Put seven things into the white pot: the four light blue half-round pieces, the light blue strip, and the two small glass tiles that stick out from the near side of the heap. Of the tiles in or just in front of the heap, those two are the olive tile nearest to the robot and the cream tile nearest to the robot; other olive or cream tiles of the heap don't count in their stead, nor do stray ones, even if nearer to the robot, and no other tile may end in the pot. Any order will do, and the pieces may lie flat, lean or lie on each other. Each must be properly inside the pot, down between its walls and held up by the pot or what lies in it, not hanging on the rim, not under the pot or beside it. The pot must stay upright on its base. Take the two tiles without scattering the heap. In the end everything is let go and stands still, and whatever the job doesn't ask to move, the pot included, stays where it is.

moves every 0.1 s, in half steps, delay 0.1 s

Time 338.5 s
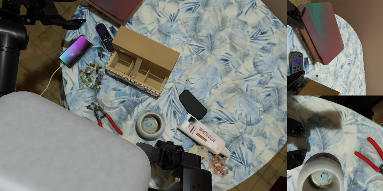C580 R515718234476597506523500597025e558631154 L448693367573557537545501411093e398652258

R493508498
R494504500
R496502501
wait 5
R496510501
R493516501
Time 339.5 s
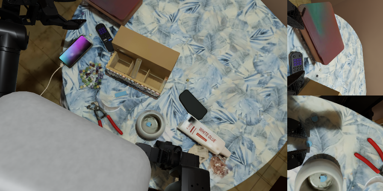C580 R514720234475597506523500597025e557632154 L448693367573557537545501411093e398652258

R492518499
R494516500
R497510500
R500510500
R499510501
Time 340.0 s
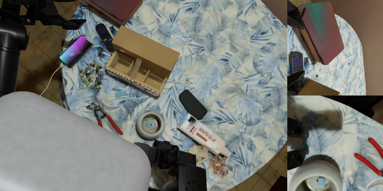C580 R513724234475597506523500597025e556633155 L448693367573557537545501411093e398652258

R497512500
R497508500
R500506500
hold
R499502499500502503483
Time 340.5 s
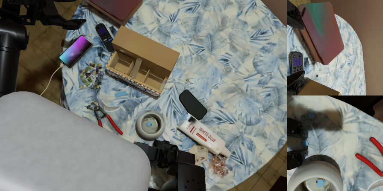C580 R513726234475597506523500597025e556634156 L448693367573557537545501411093e398652258

R499502499500502503483
R504500499500500500486
R506500498499500499494
R506500498499500499494
R504500499500500500494
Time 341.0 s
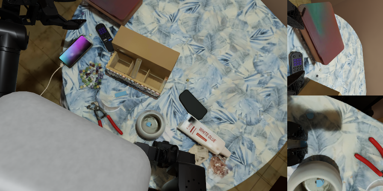C580 R512726234474596506523500597015e556634155 L448693367573557537545501411093e398652258

hold
hold
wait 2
R500470500499500499490
R500438500
R495404515503498497490
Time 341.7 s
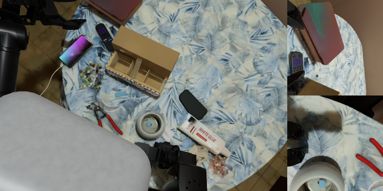C580 R513722233475597505524501597015e556633156 L448693367573557537545501411093e398652258

R496388520502498496490
R492402558
R492424590503496497490
R493466597504496496490
R491502586
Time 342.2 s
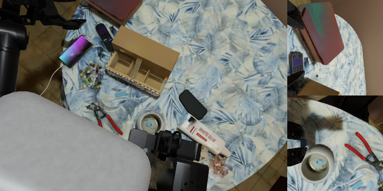C580 R513701244478597504522501597015e559635166 L448693367573557537545501411093e398652258

R490518567
R493510549
R491520526
R489532515500498500490e500502521
R485534508e500502518
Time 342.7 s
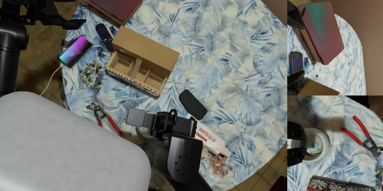C580 R512706257479598505522500598015e556639178 L448693367573557537545501411093e398652258

R491524508
R490520506
R490516506
R489514502
R490512504
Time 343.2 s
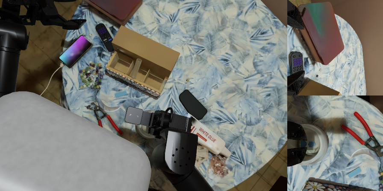C580 R511711258479598505522500598015e556640180 L448693367573557537545501411093e398652258

R490512504
R490512504500498500490
R490510501
R491504502500498500514
R494500502500500500505
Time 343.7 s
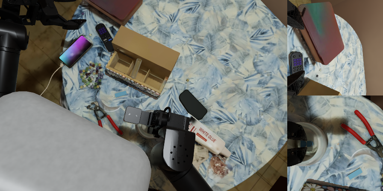C580 R510714259480598504521500598015e555640181 L448693367573557537545501411093e398652258

R494498502
R496498501
R494498502
R496498501
hold
